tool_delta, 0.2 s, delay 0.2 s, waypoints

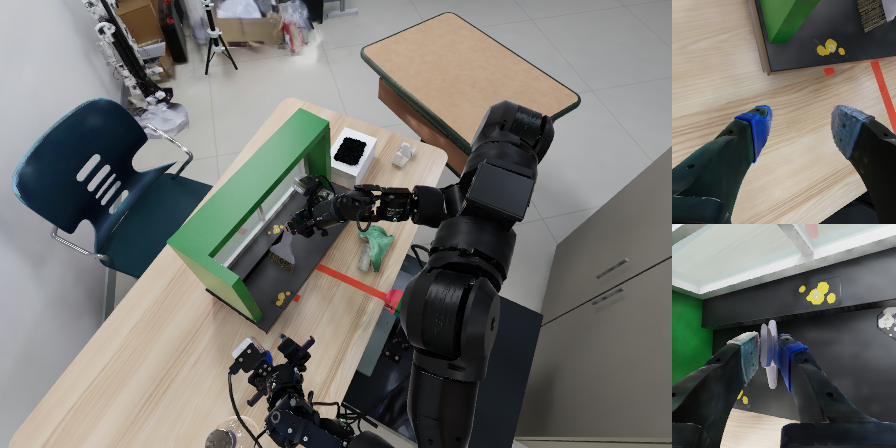R -110 752 425, -78 62 7, 47 51 72, 10. L -123 767 159, -27 67 70, 69 -37 62, 40. Camera 902, 0 87 50, 100 0 0

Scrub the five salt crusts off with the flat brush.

R511530486501499500490 L500501500500501500501
